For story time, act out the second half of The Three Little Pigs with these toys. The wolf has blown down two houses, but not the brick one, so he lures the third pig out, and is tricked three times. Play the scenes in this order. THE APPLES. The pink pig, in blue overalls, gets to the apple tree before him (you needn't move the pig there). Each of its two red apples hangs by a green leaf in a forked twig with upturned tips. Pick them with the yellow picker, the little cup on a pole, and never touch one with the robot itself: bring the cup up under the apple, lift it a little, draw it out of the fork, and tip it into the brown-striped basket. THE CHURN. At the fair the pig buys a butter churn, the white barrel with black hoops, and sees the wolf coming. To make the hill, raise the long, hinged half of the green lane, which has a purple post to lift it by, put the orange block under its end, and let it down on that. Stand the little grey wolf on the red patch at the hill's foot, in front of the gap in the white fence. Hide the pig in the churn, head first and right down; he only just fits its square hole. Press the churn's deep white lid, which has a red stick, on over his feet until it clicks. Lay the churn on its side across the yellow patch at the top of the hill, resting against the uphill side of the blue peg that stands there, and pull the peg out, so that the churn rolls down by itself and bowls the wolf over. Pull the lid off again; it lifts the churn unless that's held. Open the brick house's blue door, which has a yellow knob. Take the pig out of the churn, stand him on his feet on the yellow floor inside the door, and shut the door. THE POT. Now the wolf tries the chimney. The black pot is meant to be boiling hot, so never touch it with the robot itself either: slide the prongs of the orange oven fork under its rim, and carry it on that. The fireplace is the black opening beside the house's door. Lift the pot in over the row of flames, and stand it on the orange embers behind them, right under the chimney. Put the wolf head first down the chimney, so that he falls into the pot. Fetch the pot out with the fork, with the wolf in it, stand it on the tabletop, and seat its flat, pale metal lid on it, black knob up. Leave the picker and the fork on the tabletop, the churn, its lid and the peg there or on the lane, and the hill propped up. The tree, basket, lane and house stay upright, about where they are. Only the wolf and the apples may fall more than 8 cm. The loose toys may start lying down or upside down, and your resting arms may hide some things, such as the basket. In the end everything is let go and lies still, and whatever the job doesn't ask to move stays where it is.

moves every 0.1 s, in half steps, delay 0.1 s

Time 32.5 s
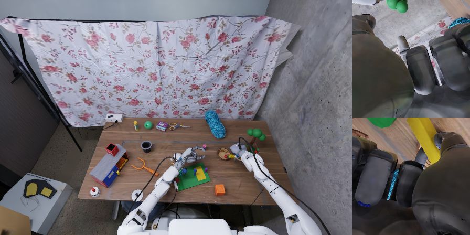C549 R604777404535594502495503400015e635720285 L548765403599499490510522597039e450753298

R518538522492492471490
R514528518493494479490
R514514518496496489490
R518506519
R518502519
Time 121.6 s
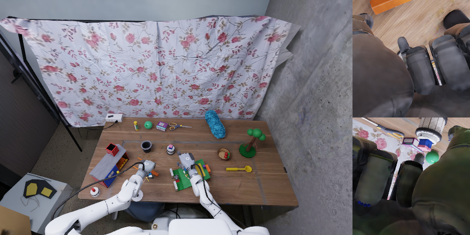C549 R506785404478584550493550414047e584759275 L461785379497599514501486599044e391701276

L420502424505482481500e510532319
L396504415503476480500e519534296
L389508428501476488500e519520327
L379512427500476490500e523502345
L406514436500480487500
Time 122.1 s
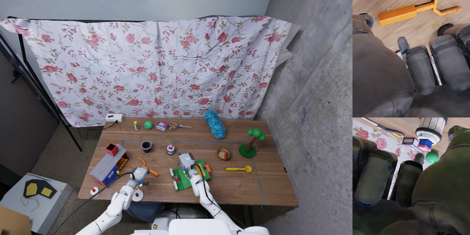C549 R506785404478584550493550414047e584759275 L448785365509598518487484598044e394707249

L434508445503486487500
L454508464501490493500
L455508467499490492500
L449502462503490487500
L432508454504486485500
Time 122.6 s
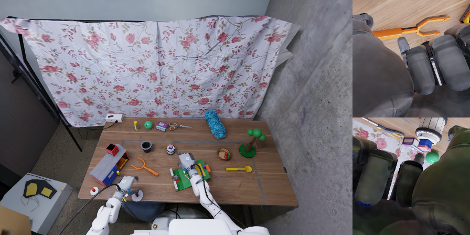C549 R506785404478584550493550414047e584759275 L437786356517596521478483596044e398706231

L452508467502490491500
L452508470499490492500
L446504468503488487500
L430508460504484485500
L452508470502490491500
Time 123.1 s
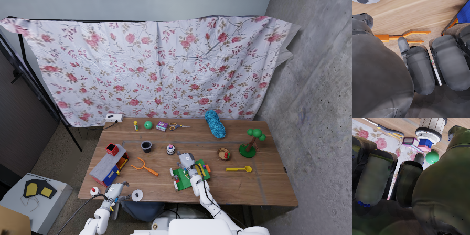C549 R506785404478584550493550414047e584759275 L424787348526593526467484593044e403704221

L450508473502490491500
L444504471503488487500
L427510463501484486500
L451506474502490491500
L449506480502490491500
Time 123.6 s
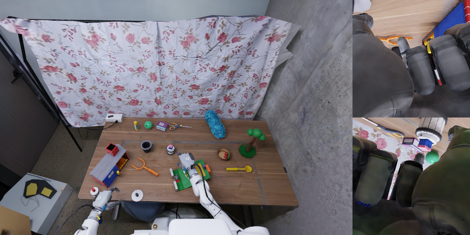C549 R506785404478584550493550414047e584759275 L409789340533589531455486588044e406704217

L440504483503488487500
L422506479504484485500e507520501
L449504488503490492500e507518501
L447504496503490492500
L439502500504490485500
